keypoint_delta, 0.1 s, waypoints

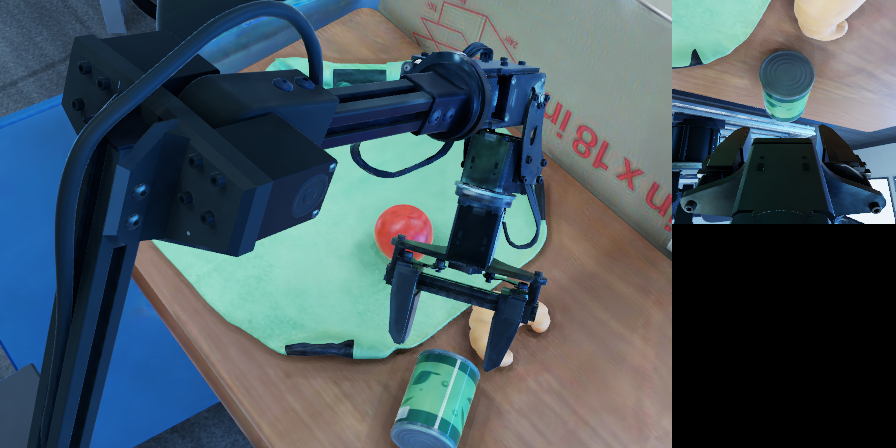R 71 511 288, -22 70 -68, 94 -2 -33, 50. Camera 590, 0 80 59, 100 0 0

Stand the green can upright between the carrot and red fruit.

R503503497494499503502500499
